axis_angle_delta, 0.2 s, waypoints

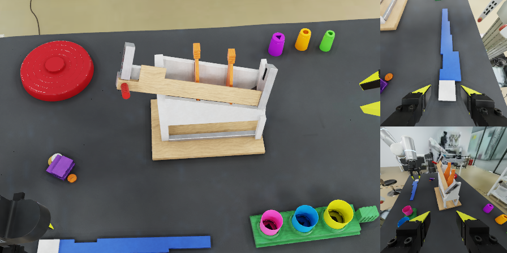R 595 -274 226, 19 77 -61, 97 -24 0, 46. L 432 330 37, -1 -32 -95, -100 4 0, 58. Camera 182 68 842, 52 -3 -85, -7 -100 0

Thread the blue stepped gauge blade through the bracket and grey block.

right position: 0.0 0.0 0.0; rotation: 0.33 0.25 -0.91 0.1; gripper: 4.6
left position: -0.3 -0.3 -1.0; rotation: -0.31 0.90 -0.30 0.6; gripper: 5.8
